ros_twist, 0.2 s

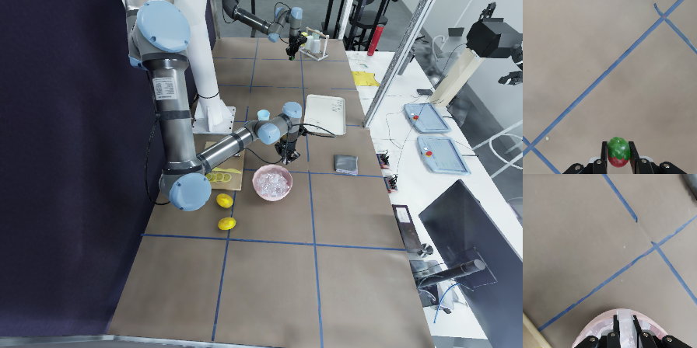R 456 -439 144, -1 -3 -100, 82 -58 1, 19. L 516 630 104, -1 0 -100, -70 -72 1, 30. Camera 382 -1137 1019, -4 57 -82, 100 6 -1

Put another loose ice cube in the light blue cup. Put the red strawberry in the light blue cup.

right_twist: {linear: {x: -0.041, y: 0.305, z: -0.038}, angular: {x: -0.01, y: -0.01, z: -0.11}}
right_gripper: {position: 0.000}
left_twist: {linear: {x: 0.000, y: 0.003, z: -0.003}, angular: {x: 0.00, y: 0.00, z: 0.00}}
left_gripper: {position: 0.000}
